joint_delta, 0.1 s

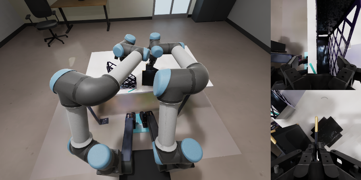R joints -181 -61 73 -102 -90 -48, 695 -132 216, 0 0 -100, 73 -68 0, 6. L joints -209 -67 76 -88 -72 -120, 632 145 257, -1 35 -94, 100 0 -1, 85. Camera -116 44 914, 62 -1 -78, -6 -100 -3

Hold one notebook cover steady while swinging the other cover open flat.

R500500500500500500494 L499498499499498501501
